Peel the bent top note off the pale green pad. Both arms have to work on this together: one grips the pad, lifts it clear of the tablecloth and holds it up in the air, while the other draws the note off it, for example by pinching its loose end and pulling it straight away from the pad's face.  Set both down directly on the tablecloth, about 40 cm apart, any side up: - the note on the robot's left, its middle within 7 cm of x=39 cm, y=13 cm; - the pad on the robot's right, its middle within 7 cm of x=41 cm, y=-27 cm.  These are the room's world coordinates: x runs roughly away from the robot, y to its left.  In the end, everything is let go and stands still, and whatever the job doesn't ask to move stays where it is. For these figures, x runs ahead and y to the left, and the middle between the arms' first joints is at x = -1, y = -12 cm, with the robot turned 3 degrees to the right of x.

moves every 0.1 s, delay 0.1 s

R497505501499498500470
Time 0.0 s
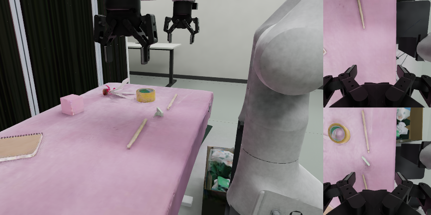C520 R519522503498600499594502466085e631438461 L480523385501600500594499465085e590439343

R494510503498496500470
R487522506496493500474
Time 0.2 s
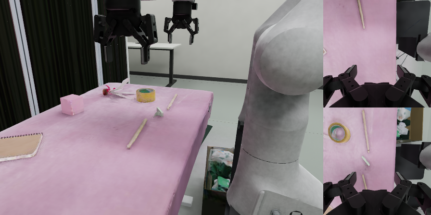C520 R518524504498600498595502468072e629437463 L480523385501600500594499465085e590439343

R482529508495491500483
R485524506495493500492
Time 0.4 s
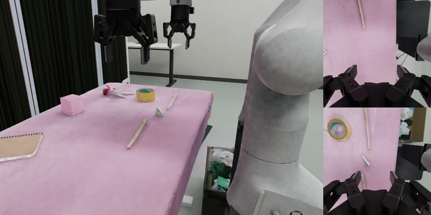C520 R515530505498600495597500475055e624435466 L480523385501600500594499465085e590439343

R485522506495493500500
R484522506495491500500
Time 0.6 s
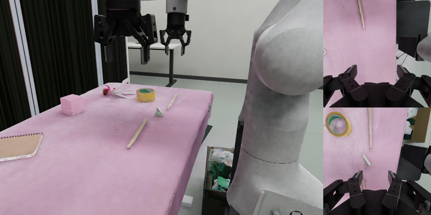C520 R513534506499600492598500480055e618433469 L480523385501600500594499465085e590439343

R481530508495491500500
R480532509494491500500
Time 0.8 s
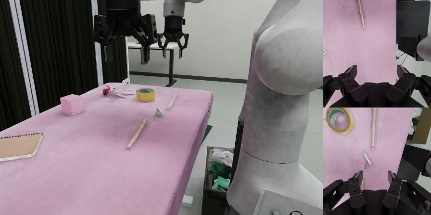C520 R510539507499599489599499485055e614432471 L480523385501600500594499465085e590439343

R481528508494490500500
R482526508494491500500
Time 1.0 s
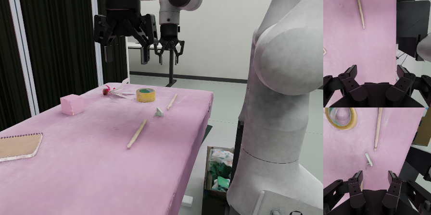C520 R506546509501599484600498494055e603431476 L480523385501600500594499465085e590439343

R481529508495491500500
R481531507494490500500
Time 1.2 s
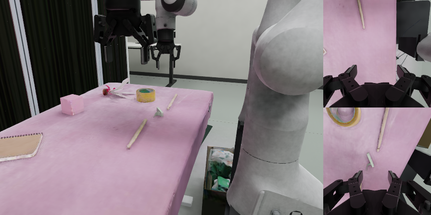C520 R502552511502598481600498501055e594431479 L480523385501600500594499465085e590439343

R483529507494490500500
R485530504494490500500
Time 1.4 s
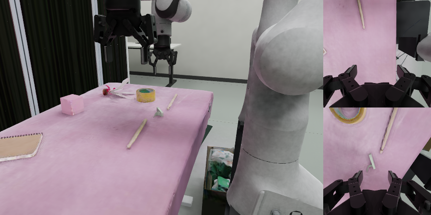C520 R499559512504597477600498509055e585432481 L480523385501600500594499465085e590439343

R489530501495491500500
R491528499495492500500
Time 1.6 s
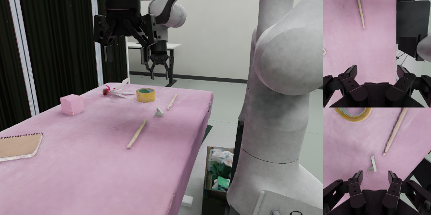C520 R497565512507596473599498516055e578434483 L480523385501600500594499465085e590439343

R494524498496494501500
R496518497497495501500
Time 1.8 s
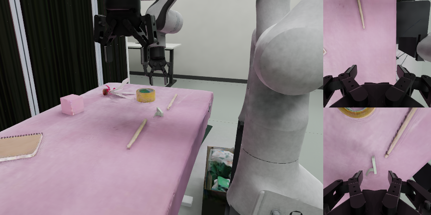C520 R496569512508596471598498520055e573435484 L480523385501600500594499465085e590439343

R499515497498496500500
R499513497498497500500
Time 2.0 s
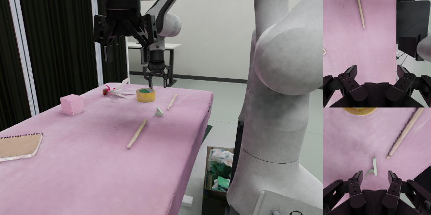C520 R496573511509595470597499524055e569437485 L480523385501600500594499465085e590439343

R498511499498498500500
R499508499
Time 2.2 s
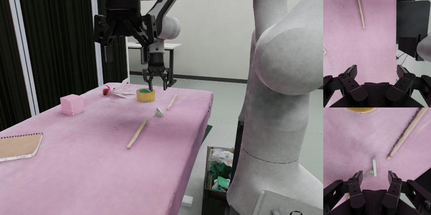C520 R496576510509595469597499526055e568438485 L480523385501600500594499465085e590439343

R499507499499498500500
R499507498
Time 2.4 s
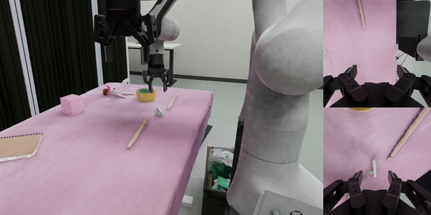C520 R496577510510594468596499527055e566438485 L480523385501600500594499465085e590439343

R499508498499498500500
R500508498
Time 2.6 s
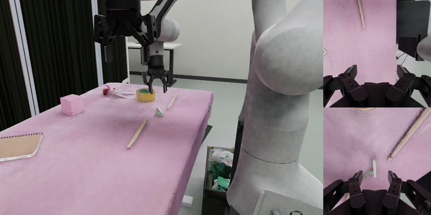C520 R496578510510594468596499529055e565439486 L480523385501600500594499465085e590439343

R499505499499499500500
R499502500
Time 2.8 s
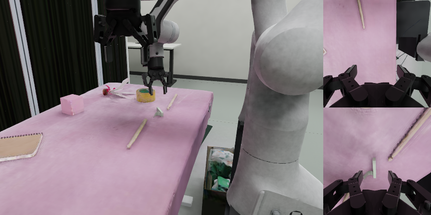C520 R496579509511594468596499529055e565439486 L480523385501600500594499465085e590439343

hold
hold
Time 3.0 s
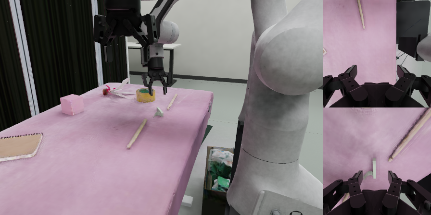C520 R496579509511594468596499530055e564439486 L480523385501600500594499465085e590439343

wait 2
R500507498499500500479
R500514496499500500479
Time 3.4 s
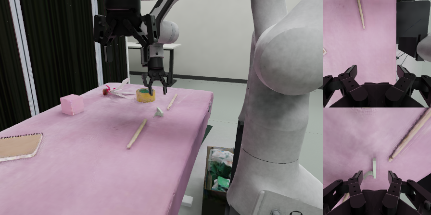C520 R496580509511594467596500530051e564440486 L480523385501600500594499465085e590439343

R500523493500500500483
R499523493501500501492
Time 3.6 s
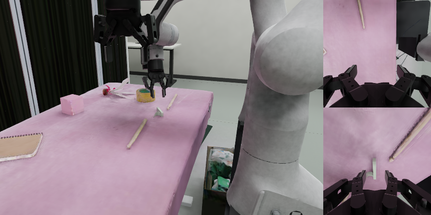C520 R496584508511594467596499530034e561441486 L480523385501600500594499465085e590439343

R500520492
R500511496
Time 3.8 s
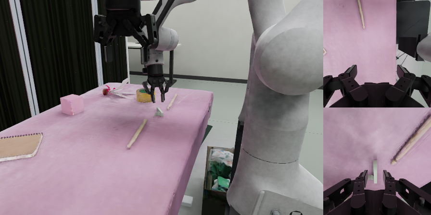C520 R496589506510594467596500530034e559442487 L480523385501600500594499465085e590439343

R501508497
R500508497
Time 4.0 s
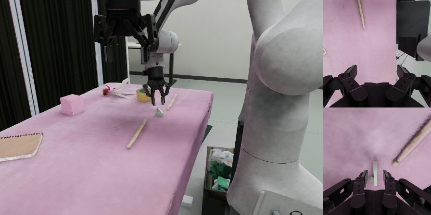C520 R496590506510594467596500530034e558443487 L480523385501600500594499465085e590439343

R501511497
R501510498
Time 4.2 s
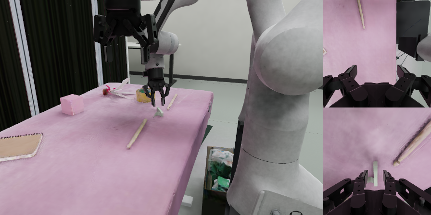C520 R496591505510594467596500530034e557443487 L480523385501600500594499465085e590439343

R500507498
R500506498
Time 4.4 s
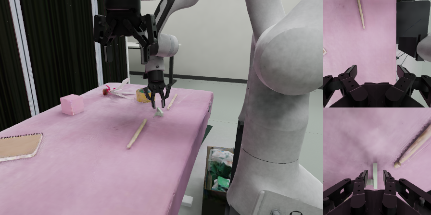C520 R496593504510594467596500530034e555444487 L480523385501600500594499465085e590439343

R501507497
R501508498
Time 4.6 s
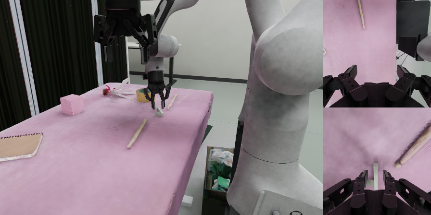C520 R496594504510594467596500530034e555445487 L480523385501600500594499465085e590439343

R500504499
hold
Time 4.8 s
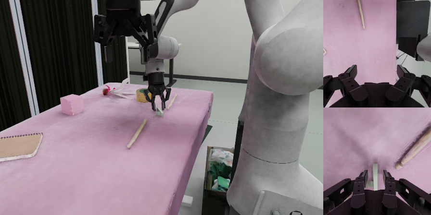C520 R496596503510594467596500530034e554445487 L480523385501600500594499465085e590439343

hold
hold
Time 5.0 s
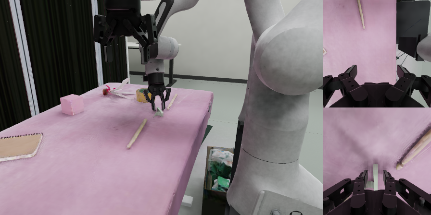C520 R496596504510594467596500530034e554445487 L480523385501600500594499465085e590439343

hold
R501500500500499500466
R501500500500499500466
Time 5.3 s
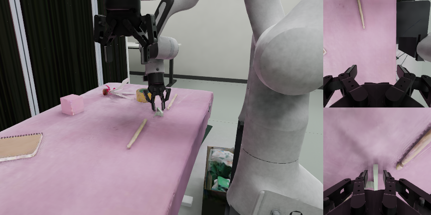C520 R496596504510594467595500530032e554445487 L480523385501600500594499465085e590439343

R501500500500500500470
R501500500500500500479
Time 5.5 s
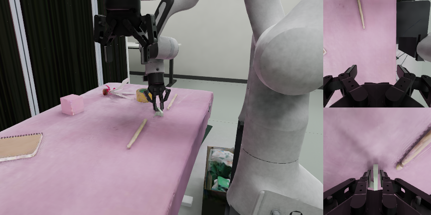C520 R496596504510594467595500530012e554445487 L480523385501600500594499465085e590439343

R500500500500500500488
R500500500500500500491
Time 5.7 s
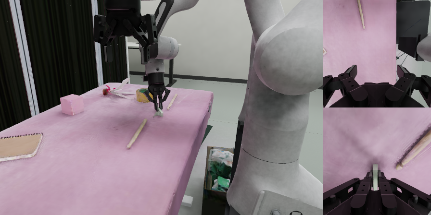C520 R496596504510594467595500530009e554445487 L480523385501600500594499465085e590439343

R500500500500500500491
R500500500500500500491
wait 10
R500493500 L499501503501501500460
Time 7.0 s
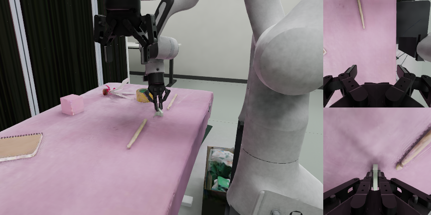C520 R496596504510594467595500530009e554445487 L480523385501600500594499465085e590439343

R500486500 L499502505502501500460
R501473500500502499491 L497505513504503500460
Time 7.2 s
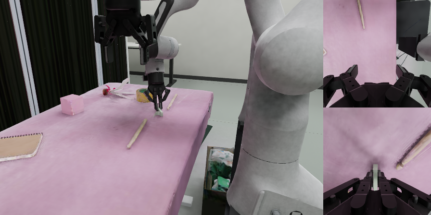C520 R496595504510594467595501530009e555445487 L479523385501600500594499465077e589439343

R503465500500504499491 L495507517505504500460
R503476500 L496505513504502500463
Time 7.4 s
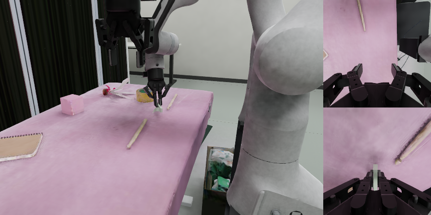C520 R496589504509594467596501528009e559442486 L479524388501600503593500462058e588439342

R502477498500504499491 L495505513505503500473
R501475497501506499491 L495506518506505500483
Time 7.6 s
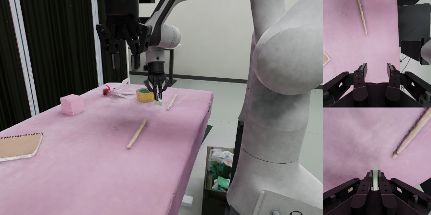C520 R496583504508594466597500525009e565439485 L478525391501600507592502460034e586438342

R500468497501506500491 L495508520506504500493
R500469487500506500491 L494510522506504500500
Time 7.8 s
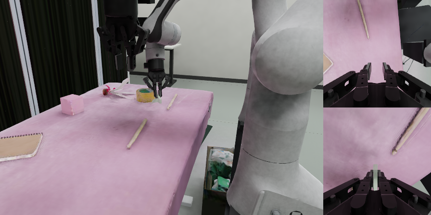C520 R495575503506594467598501520009e569437484 L477527395501599511590503457026e584437342

R499478478500506499491 L492508524509506501500
R497487481500504499491 L495507519507504500500
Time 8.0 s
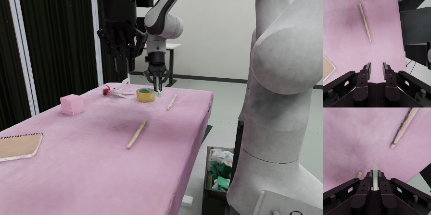C520 R495571499505594466599500516009e574435482 L476529400501599516588507454026e581436342

R495489477500504499491 L495508517505503500500
R496493474500505499491 L495506519506505500500
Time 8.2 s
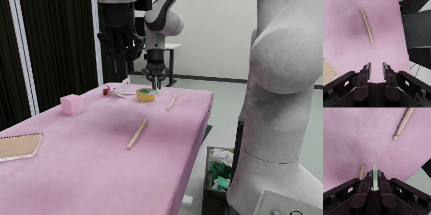C520 R494569496504594466599500514009e576434481 L475530402502598519588508452026e578435342

R493493467500504500491 L494506521507505500500
R493491465500505501491 L493509520506504500500
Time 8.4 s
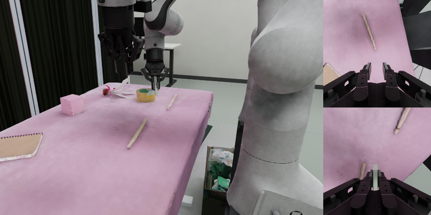C520 R492567488504594466599500511009e578434479 L474532407503597524585511449026e575434342

R494492470500506500491 L493507520507504501500
R494493471500505500491 L495507521507505500500
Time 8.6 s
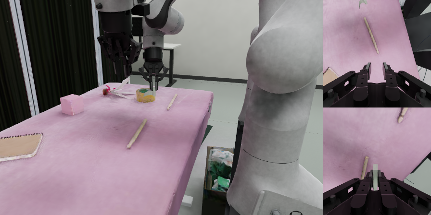C520 R491566484502594465600500507009e579433478 L473533410502596527584513447026e572433343

R493492467500504500491 L495510518507505500500
R493492467500505500491 L495511518507505500500
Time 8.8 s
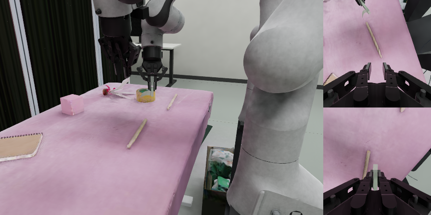C520 R489564475501594465600500503009e581433476 L472535415504594533582516444026e568433343

R494492469500505500491 L496511518506504500500
R494492468500505500491 L497512516506504500500
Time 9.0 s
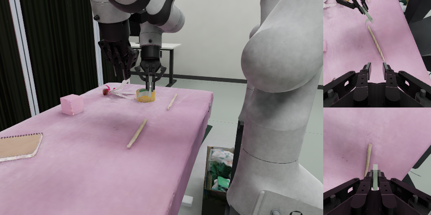C520 R488562469500594465600500500009e582432475 L471538418505593537580518443026e565432344

R493493468500505500491 L497512515506504501500
R493493469500505500491 L498513513506503500500
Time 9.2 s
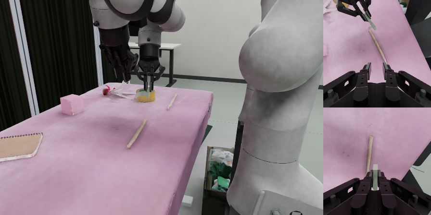C520 R487561462499594465600500496009e583432474 L471540421506591540578521441026e562431346

R494493473500504500491 L499512510504502500500
R496494479500503500491 L499508507503502500500
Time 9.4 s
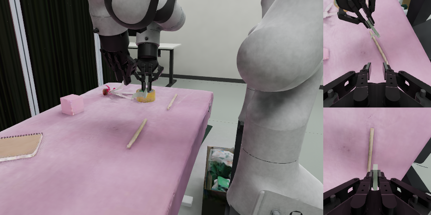C520 R485560457498594466600500494009e583432473 L471542423506590542577522440026e560431347

R496495484500503500491 L499506505
R497496486 L500505504502501500500
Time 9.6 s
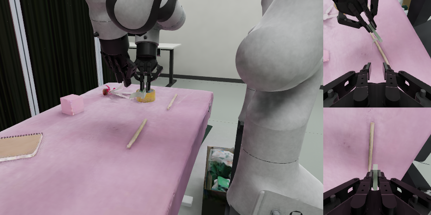C520 R484558453497594466600500492009e583432472 L471543424507590544576524440026e558431348

R497497488500502500491 L499505504
R498498491 L499504503502501500500
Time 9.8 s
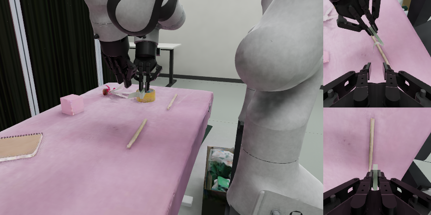C520 R484558450496594466600500490009e583432472 L471544425507589545576524440026e557431348

R498498492 L499504502
R499498493500502500491 L499503502
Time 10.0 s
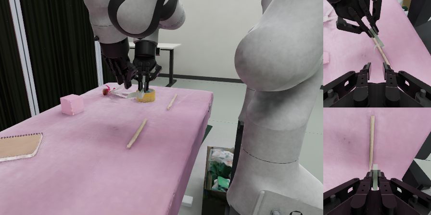C520 R484557449496594466600501490009e583432471 L471545425507589545575525439026e557431348

R498498492 L499503502501501501500
R499498492 L500503503
